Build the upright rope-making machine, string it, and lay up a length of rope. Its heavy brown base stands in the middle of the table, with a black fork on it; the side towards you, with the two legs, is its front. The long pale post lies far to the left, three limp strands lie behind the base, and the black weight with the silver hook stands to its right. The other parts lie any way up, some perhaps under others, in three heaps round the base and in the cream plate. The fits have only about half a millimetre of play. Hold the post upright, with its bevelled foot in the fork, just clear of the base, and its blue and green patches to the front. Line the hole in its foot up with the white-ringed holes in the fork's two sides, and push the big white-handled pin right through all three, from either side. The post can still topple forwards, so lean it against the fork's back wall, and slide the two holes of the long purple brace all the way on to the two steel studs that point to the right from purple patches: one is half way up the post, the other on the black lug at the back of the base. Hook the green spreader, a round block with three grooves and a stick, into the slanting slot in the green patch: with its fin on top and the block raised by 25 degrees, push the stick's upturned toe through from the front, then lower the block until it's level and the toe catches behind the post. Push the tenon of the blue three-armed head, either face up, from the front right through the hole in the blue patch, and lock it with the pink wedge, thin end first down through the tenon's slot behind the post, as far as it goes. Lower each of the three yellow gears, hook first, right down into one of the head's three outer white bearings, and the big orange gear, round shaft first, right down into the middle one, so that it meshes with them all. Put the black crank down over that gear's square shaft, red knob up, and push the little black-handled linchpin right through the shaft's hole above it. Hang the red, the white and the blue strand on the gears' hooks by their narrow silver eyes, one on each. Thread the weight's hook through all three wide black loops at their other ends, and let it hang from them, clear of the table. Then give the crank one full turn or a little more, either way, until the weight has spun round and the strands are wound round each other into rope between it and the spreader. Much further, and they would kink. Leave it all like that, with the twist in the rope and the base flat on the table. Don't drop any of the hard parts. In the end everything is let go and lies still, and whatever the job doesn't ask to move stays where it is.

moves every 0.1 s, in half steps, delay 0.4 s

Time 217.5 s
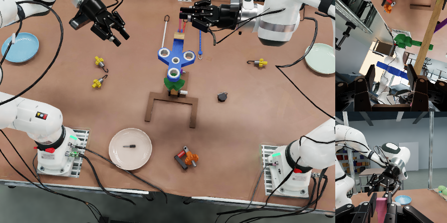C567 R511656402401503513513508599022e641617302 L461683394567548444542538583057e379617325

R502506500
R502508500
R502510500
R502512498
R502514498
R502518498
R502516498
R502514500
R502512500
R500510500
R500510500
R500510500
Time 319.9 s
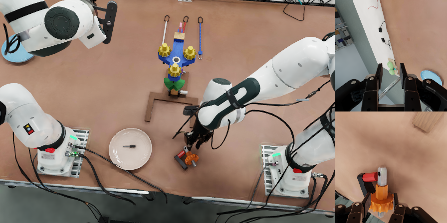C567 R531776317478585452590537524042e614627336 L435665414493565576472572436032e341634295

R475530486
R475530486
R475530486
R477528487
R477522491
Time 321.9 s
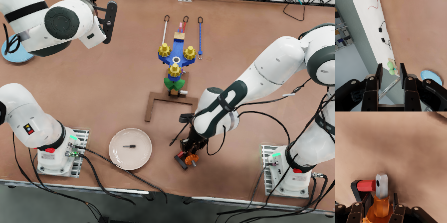C567 R526785313477584450590538523042e607636348 L435665414493565576472572436032e341634295

R504496502
R504496502
R504496502
R506496500
R506498498
R506498496
R506500496
R504500496
hold
R500498498498498500460
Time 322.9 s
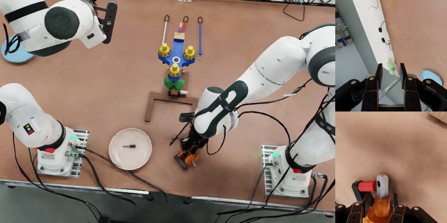C567 R526784314477584451590538523042e608635347 L435665414493565576472572436032e341634295

R500498498498498500460
R498498500500498500461
R498500502500500502475
R498500502500500502475
R498500502500500502475
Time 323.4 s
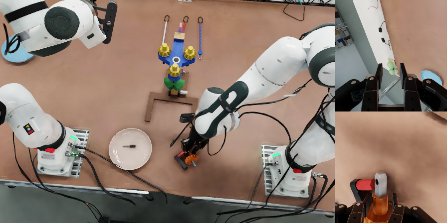C567 R527784313478584451590537523026e608635347 L435665414493565576472572436032e341634295

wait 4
R498482502
R498464502
R500444500
R504430500
R508444499
R510464501
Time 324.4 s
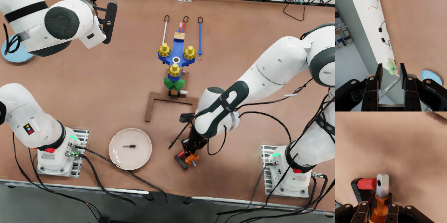C567 R526783313477584451589538523025e609634345 L435665414493565576472572436032e341634295

R510482499500504496490
R506492496498506496490
R502496494496506496490
R497496492496506498490
R498496494
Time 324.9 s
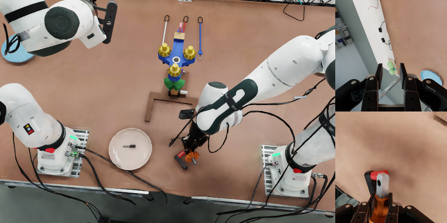C567 R527775314478585452588538527025e613629340 L435665414493565576472572436032e341634295

R496496496
R498496498
R498496498
R496496500
R498498500
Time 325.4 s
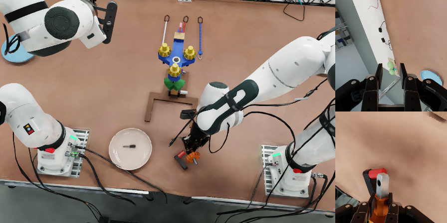C567 R527775313478584451589538524025e614628338 L435665414493565576472572436032e341634295

hold
hold
hold
hold
hold
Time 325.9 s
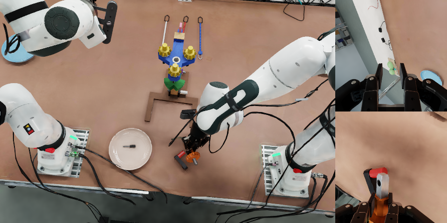C567 R527774313477584451590538524025e614627337 L435665414493565576472572436032e341634295

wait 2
R510480505502500502490
R523460511506500502490
R539428518510498505490
R546434523514498503490
R564420536522496503490
R575408547532496500490
R576386553536496504490e582532154
R570362562543498507490e609562174
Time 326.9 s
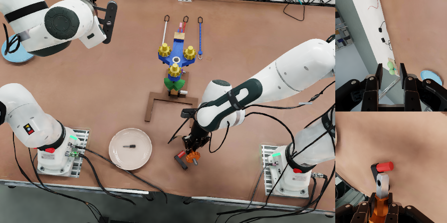C567 R527765312473582449588543522025e618624324 L435665414493565576472572436032e341634295

R562344562547498513490
R554340555547500517490
R553350551543502517490
R554360555543502515490
R556366561543502511490
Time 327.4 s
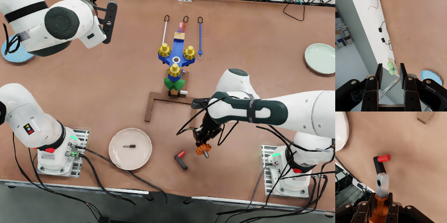C567 R537746319472587460586541531025e630625280 L435665414493565576472572436032e341634295

R552366565543504511490
R548366567545504513490
R541366570547504515490
R534366568549504515490
R526370568551502515490
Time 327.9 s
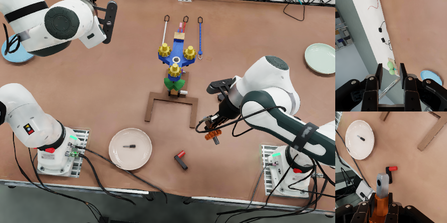C567 R541720325461590481579544543025e648640251 L435665414493565576472572436032e341634295

R521374573553502515490
R513380579553502517490
R509386584553502517490
R502392586553502517490
R498396588553504517490
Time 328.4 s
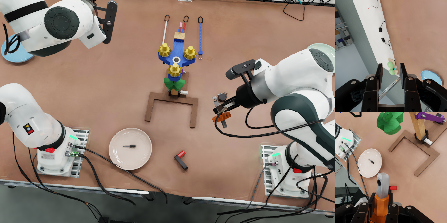C567 R544692334447584508572540556025e657656240 L435665414493565576472572436032e341634295

R490400589553504517490
R482404587551504519490
R468412586551504519490
R457418585551504519490
R450430587547504517490e463446520
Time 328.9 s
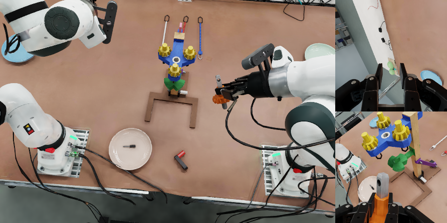C567 R542674342436571530566531568025e659663236 L435665414493565576472572436032e341634295

R446442588543504515490e460422535
R434454590539502516490
R424460589535500514490
R423468583529500510490
R413476578525500508490
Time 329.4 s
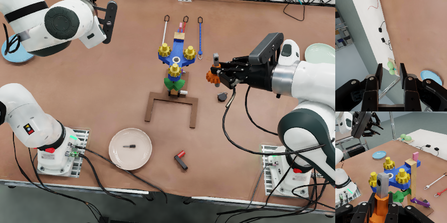C567 R535657351427548549562517577025e657663236 L435665414493565576472572436032e341634295

R412480572521500509490
R426492563514500505490
R426496565512500505490
R442496562508504503490e404466530
R448494565512506503490e385506493
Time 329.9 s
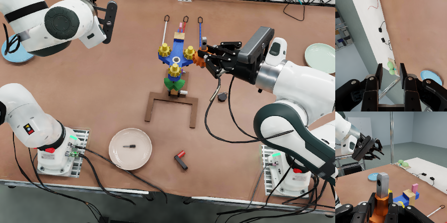C567 R524650361423526558561504579025e651649244 L435665414493565576472572436032e341634295

R454496561512508503490
R460500557512506503490
R473496552512508503490
R491490543510508501490
R502494534508508501490
